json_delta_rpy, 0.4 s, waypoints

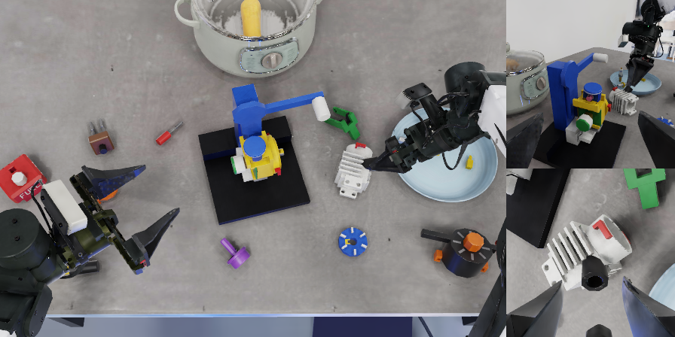R 371 -228 74, 0 58 -81, 52 -69 -50, 47. L 264 136 221, 60 -79 -12, -80 -60 2, 80. Camera 2 6 878, 41 -1 -91, -2 -100 0

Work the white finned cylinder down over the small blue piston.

{"right": {"position": {"x": 1.1, "y": 9.7, "z": -13.7}, "rotation": {"roll": -0.1, "pitch": -0.3, "yaw": -0.1}, "grip": 0.55}, "left": {"position": {"x": -0.2, "y": -0.1, "z": -0.2}, "rotation": {"roll": 0.0, "pitch": 0.1, "yaw": -0.1}, "grip": 0.91}}
